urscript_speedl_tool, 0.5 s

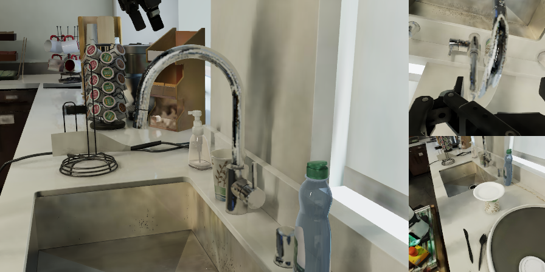R -106 9 917, 34 92 18, -48 1 88, 88. Camera 416, 0 24 97, 100 0 0

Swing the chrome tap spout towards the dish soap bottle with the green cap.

speedl(in_tool([-0.008, -0.004, 0.115, 0.00, -0.01, -0.01]), a=5)
rq_move(1)
